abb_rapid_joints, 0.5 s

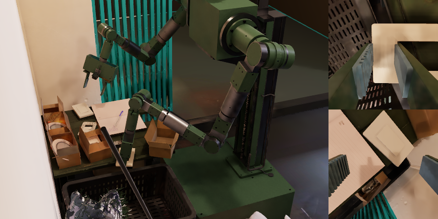R joints 123 -69 -100 -104 24 110 -37, 561 -350 125, 37 1 -93, 74 -60 29, 86. L joints -103 -101 134 -95 3 101 -21, 546 117 19, 19 -7 -98, -39 -92 -1, 25. Torso joints 543. Base. Camera 883 1507 1128, -30 -80 -52, -94 35 0
T_ROB_R: MoveAbsJ [122.7,-69.4,-100.3,-104.4,24.2,110.2,-37.2], vmax, fine, tool0;
T_ROB_R: g_MoveTo 85.9;
T_ROB_L: MoveAbsJ [-103.4,-100.8,133.7,-95.0,3.1,101.4,-20.9], vmax, fine, tool0;
T_ROB_L: g_MoveTo 24.5;
Set_torso [543.0];
Set_base [0.0,0.0,0.0];

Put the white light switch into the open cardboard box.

T_ROB_R: MoveAbsJ [135.2,-68.4,-105.4,-83.6,38.1,112.2,-64.4], vmax, fine, tool0;
T_ROB_L: MoveAbsJ [-103.7,-100.3,134.1,-95.0,2.5,101.3,-21.4], vmax, fine, tool0;
T_ROB_L: g_MoveTo 12.0;
